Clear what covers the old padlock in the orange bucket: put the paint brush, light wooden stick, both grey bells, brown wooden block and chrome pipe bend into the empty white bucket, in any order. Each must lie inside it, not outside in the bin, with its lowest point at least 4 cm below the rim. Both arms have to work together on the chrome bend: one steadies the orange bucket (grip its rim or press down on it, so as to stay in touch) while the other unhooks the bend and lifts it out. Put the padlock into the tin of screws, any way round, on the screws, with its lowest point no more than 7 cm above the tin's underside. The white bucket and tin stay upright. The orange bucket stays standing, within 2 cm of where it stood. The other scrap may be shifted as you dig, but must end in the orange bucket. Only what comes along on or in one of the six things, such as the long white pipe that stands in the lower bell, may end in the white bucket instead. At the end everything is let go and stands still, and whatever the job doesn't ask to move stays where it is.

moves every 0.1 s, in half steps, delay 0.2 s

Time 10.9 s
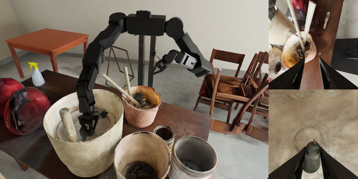C535 R442673398509590457471461413039e444590482 L529638492430568479511540591040e630638520

R499488494498500500515
R503488495
R499488494
R497490495
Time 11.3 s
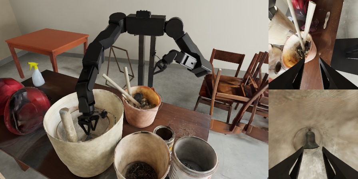C535 R442673397509589456471460413053e444590482 L529638492430568479511540591040e630638520

R501496498
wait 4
R501466496
R502432491
R510382491
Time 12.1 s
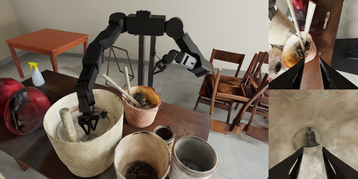C535 R443670398507590457472461413053e440586483 L529638492430568479511540591040e630638520

R510358500498500499500
R531360523501496496500
R544368535501496498500
R558378550502492501500
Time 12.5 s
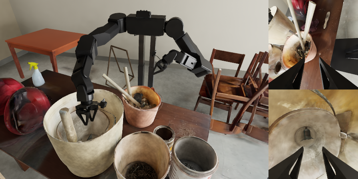C535 R443648399505591458468462413053e430578487 L529638492430568479511540591040e630638520

R557380556503494505500e447472536
R568394568504494516500e462478528
R581408577505494521500
R595432592507488537500
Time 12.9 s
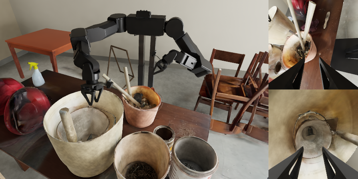C535 R453626409499593463469465412053e420569493 L529638492430568479511540591040e630638520

R596448596507488546500
R606476602512486549495
R620488602513484550495e618354471
R615494597513478550494e650346473
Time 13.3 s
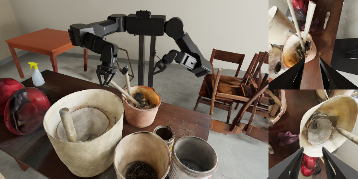C535 R471615430471591472481465408050e428555492 L529638492430568479511540591040e630638520

R603498590514474548500
R607534573521472519500
R611560559525464500500e597496476
R601572533529466474500e556520478
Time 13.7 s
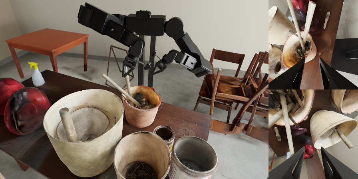C535 R491614444455585473503471404046e447540488 L529638492430568479511540591040e630638520

R585574510528464464500
R574574490528472454500
R569574481527476452500
R559570479522482457500
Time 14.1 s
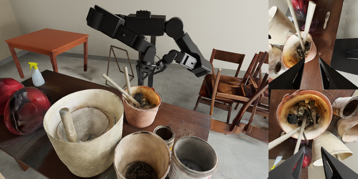C535 R513631451489598486530490405046e455548483 L529638492430568479511540591040e630638520

R552570477519486462500
R531564484513494478500
R517558485506504490500
R508546492
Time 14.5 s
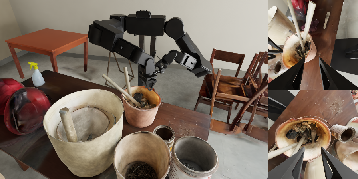C535 R521644449511599497539493408046e454562480 L529638492430568479511540591040e630638520

R505544497
R506528499e503536497
R505516497e503526497
R507506496
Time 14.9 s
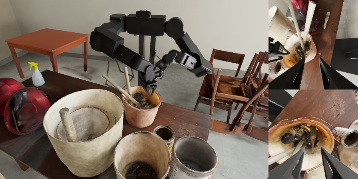C535 R521649448512599497538493408046e455568479 L529638492430568479511540591040e630638520

R500504494
R501504496
R500504494
R501504496
R504504499
